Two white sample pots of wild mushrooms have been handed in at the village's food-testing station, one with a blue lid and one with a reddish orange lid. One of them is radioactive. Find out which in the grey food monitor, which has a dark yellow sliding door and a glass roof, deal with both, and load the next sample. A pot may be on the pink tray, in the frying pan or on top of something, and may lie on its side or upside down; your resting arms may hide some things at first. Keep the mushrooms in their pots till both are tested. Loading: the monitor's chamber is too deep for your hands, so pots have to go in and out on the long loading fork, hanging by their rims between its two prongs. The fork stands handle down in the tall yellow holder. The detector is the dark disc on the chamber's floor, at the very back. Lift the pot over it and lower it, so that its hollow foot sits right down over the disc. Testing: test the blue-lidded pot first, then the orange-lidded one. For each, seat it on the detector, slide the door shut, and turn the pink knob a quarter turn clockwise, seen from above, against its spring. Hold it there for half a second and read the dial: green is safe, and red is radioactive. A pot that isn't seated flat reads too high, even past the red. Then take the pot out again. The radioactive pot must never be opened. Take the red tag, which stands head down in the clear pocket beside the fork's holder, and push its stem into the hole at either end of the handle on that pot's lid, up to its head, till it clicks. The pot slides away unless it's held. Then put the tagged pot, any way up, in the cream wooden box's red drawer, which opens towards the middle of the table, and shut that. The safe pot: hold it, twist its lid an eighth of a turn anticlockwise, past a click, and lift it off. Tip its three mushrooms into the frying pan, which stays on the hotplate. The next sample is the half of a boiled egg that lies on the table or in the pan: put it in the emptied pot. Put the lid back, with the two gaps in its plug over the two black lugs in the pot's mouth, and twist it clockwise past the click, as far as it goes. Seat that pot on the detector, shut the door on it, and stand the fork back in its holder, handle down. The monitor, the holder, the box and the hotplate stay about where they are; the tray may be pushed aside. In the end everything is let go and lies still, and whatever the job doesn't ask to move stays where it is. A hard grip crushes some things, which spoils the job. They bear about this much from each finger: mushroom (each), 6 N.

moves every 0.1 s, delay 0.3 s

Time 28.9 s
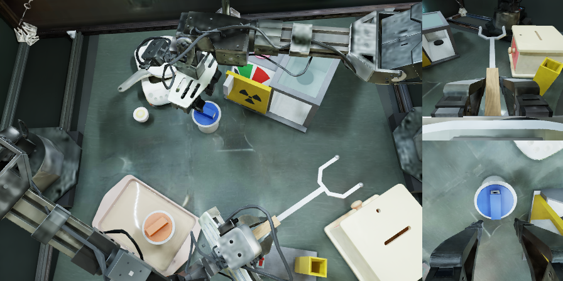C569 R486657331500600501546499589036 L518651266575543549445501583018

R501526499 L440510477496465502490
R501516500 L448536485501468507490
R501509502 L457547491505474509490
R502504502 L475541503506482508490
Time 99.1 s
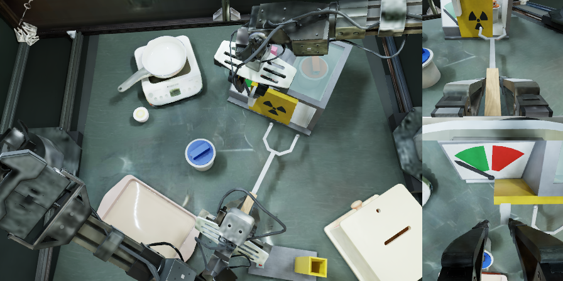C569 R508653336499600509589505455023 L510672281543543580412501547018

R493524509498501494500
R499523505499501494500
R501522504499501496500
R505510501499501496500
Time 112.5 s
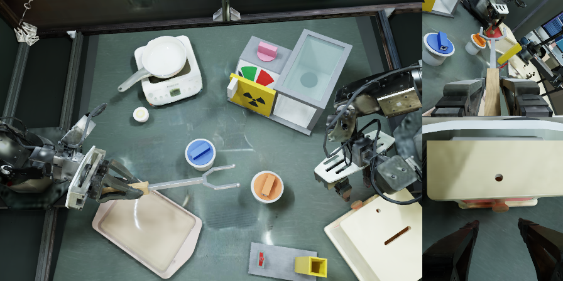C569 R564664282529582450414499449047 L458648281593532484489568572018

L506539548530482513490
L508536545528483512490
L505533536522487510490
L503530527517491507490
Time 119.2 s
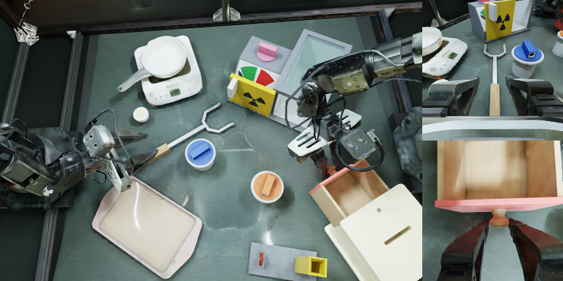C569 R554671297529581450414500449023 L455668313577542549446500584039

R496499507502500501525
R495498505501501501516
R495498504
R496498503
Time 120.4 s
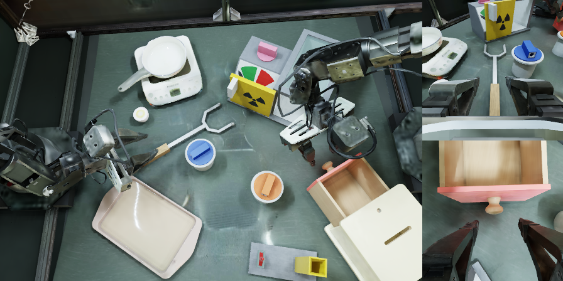C569 R549665302527584452414499449047 L455668313577542549446500584039

R466464444514501507489
R463469438515502509500
R459477435516503511500
R458485433517503511500
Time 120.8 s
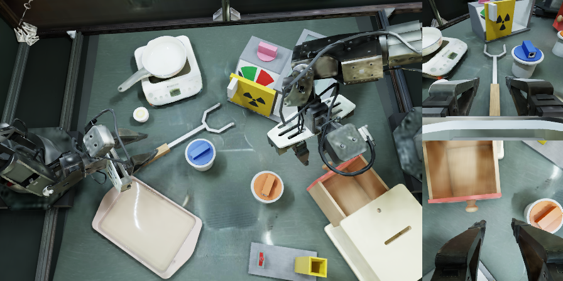C569 R539649294522590463411503454030 L455668313577542549446500584039

R458498434516503511500
R460508436515503510500
R469526447513502508500
R478540457512501506500
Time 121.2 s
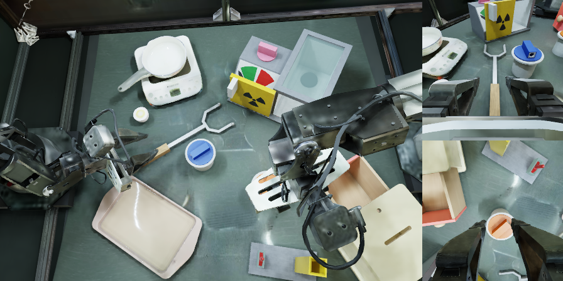C569 R528643274512597479408503460029 L455668313577542549446500584039

R484534472507501505500
R488522481503500505500
R492507489500499505500
R495500494499499504500
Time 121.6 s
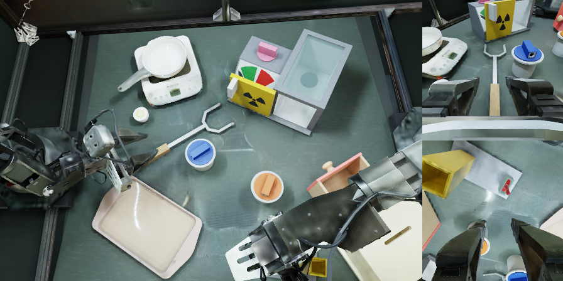C569 R517654255504600499407503464029 L455668313577542549446500584039

R498497495
R500497495
R500496495
R500496496
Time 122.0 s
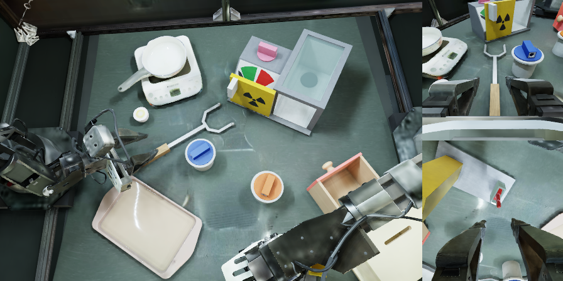C569 R515659252501600500406501465029 L455668313577542549446500584039

R501496496
R501497497
R501497498
R500496500
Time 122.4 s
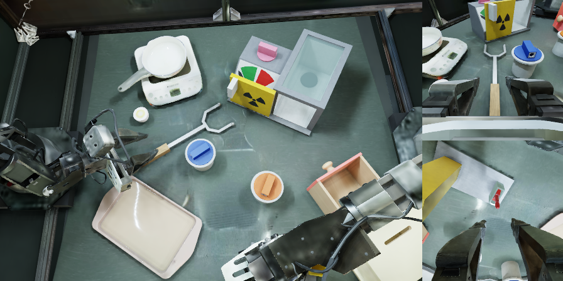C569 R515659252500600500407500465029 L455668313577542549446500584039

R500496500
R500496500
R500497500
hold
hold
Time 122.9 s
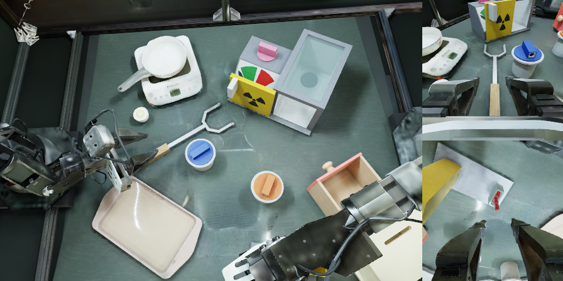C569 R515658251500600500407500464029 L455668313577542549446500584039

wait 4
R502509500500499499500 L503500489496504500500
R502516501500499498500 L507500479492508500500
R502525501500498498500 L512499455484516500509
R502533501500497498500 L515498435479523501509
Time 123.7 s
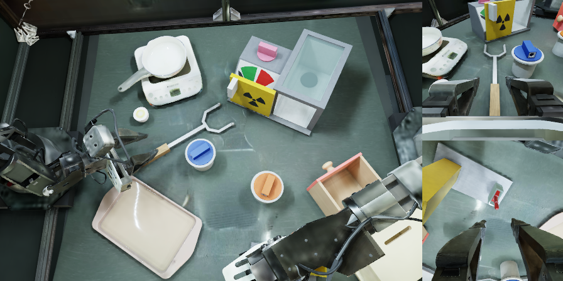C569 R515658251499600500407499464029 L455668313577542549446500584039

R501534500500497499500 L510496421478528503506
R499531501 L505494416479531505500
R499522500 L493494416483533509500
R500516502 L484495418487534511500
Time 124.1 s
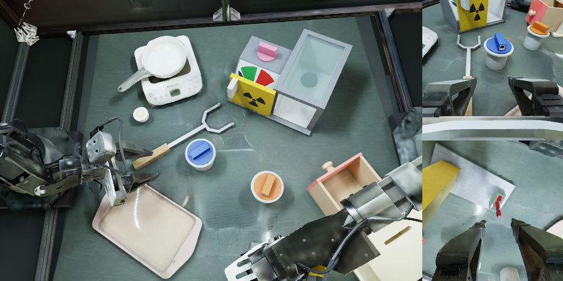C569 R515663251499600499407498463029 L459669298583550524464516592048

R501512501 L469497424493536515500
R501512502 L459498430497538517500
R500511502 L448501450506537519500
R500508501 L449502467511534516500
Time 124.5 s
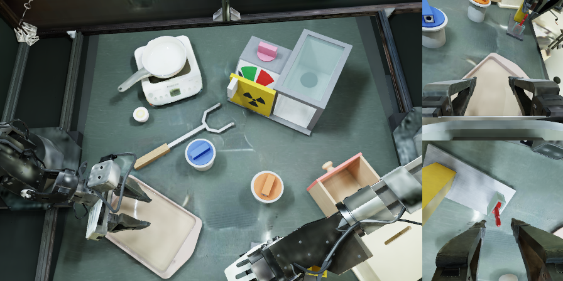C569 R515667250498600498408498462029 L455669270577561480497534594049

R500504501 L463500483512524511500
L469500504522520509500
L470502523533522509500
R499501501500500500471 L487498540543518506500
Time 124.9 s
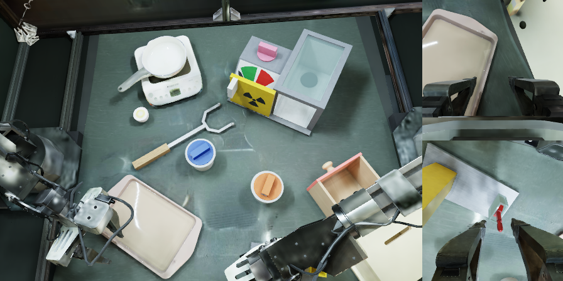C569 R515670251500600499408500461029 L438671255547577457528533590049

R499500500499500501471 L503492549547511503500
R499499500499500501484 L524484547549504498500
R499499500 L536479543551501495500
R497492498499500502500 L546474531550499490500
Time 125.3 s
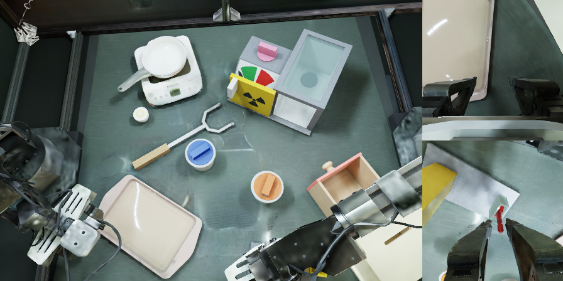C569 R515670251500600499408500461010 L428672264527595484546502589049

R494487498498500503500 L551470521548498487500
R495478497498500503496 L552468508546498483500
R495469498498500503496 L552467499544498480500
R495461498498501504496 L549466486542500476500
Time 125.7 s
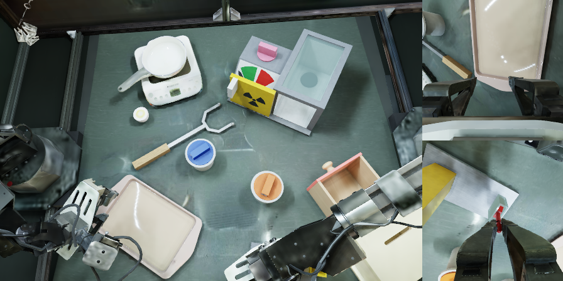C569 R515670250500600499408499461004 L438667279529586542547449572049

R495458499499501504496 L545466477541502473500
R496464501498501503496 L537466465539505468500
R497470504496502502496 L530467458538508465500
R486471511485505506496 L521471457531510466500
